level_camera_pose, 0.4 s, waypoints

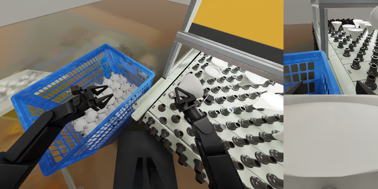R 164 322 196, -42 -8 91, 26 94 20, 53. L -164 329 203, 81 0 58, 58 1 -81, 57. Base. Camera 587, 0 87 49, 100 0 0
R541581299458492591526594520053 L459582301581500558558501419057 B500500500

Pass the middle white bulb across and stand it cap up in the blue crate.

R518574306445469578490595531016 L474580295580480557558501419058
